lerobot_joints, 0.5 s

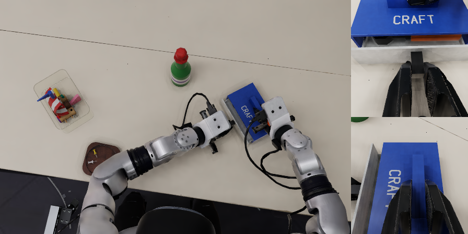R joints -49 -67 54 11 65 17 17, 379 -175 50, 66 47 -58, 60 -80 3, 12. L joints -51 15 -55 15 -44 29 1, 332 -103 21, 47 -72 -51, -83 -55 0, 12. Camera 88 7 970, 25 3 -97, 14 -99 0
{"right_j1.pos": -48.6, "right_j2.pos": -67.0, "right_j3.pos": 53.8, "right_j4.pos": 11.3, "right_j5.pos": 65.2, "right_j6.pos": 16.6, "right_j7.pos": 16.9, "right_grip.pos": 15, "left_j1.pos": -51.4, "left_j2.pos": 14.8, "left_j3.pos": -55.1, "left_j4.pos": 14.9, "left_j5.pos": -43.6, "left_j6.pos": 28.9, "left_j7.pos": 0.9, "left_grip.pos": 15}

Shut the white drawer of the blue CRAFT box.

{"right_j1.pos": -48.4, "right_j2.pos": -67.0, "right_j3.pos": 53.7, "right_j4.pos": 11.4, "right_j5.pos": 65.2, "right_j6.pos": 16.4, "right_j7.pos": 16.9, "right_grip.pos": 0, "left_j1.pos": -54.9, "left_j2.pos": 9.9, "left_j3.pos": -55.2, "left_j4.pos": 24.0, "left_j5.pos": -42.7, "left_j6.pos": 26.8, "left_j7.pos": -1.0, "left_grip.pos": 0}
